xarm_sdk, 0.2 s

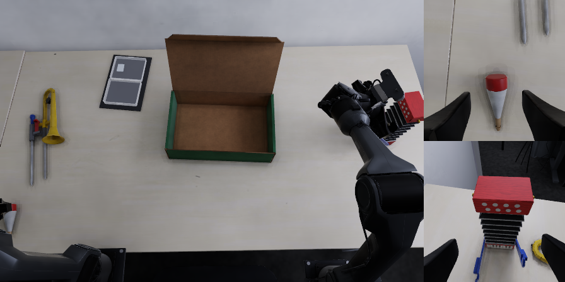R 423 -430 181, 23 -78 -59, -95 -30 3, 98. L 134 597 83, 29 7 -96, 20 -98 -1, 59. Camera 9 -2 911, 39 3 -92, 5 -100 -1
right.set_servo_cartesian([423.4, -430.0, 181.2, 176.7, -53.8, -69.7])
right.set_gripper_position(837)
left.set_servo_cartesian([134.2, 596.5, 82.8, -179.7, -17.2, 11.7])
left.set_gripper_position(502)

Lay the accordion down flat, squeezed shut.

right.set_servo_cartesian([421.2, -436.8, 195.7, 179.3, -55.8, -72.4])
right.set_gripper_position(850)
left.set_servo_cartesian([128.0, 595.2, 83.9, -180.6, -16.8, 12.1])
left.set_gripper_position(511)
